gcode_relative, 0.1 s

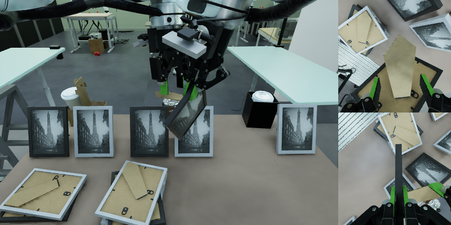R 353 -7 350, 5 25 -97, 59 78 23, 14. L 443 34 316, -18 -7 -98, 77 -64 -10, 73. Camera -68 47 565, 84 0 -54, 0 -100 0

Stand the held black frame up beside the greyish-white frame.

T1 G91 G1 X9.3 Y-8.9 Z0.9 A1.0 B1.4 C-1.9 S0.0
T2 G91 G1 X2.2 Y13.3 Z2.0 A-0.4 B-0.4 C-2.2 S71.6
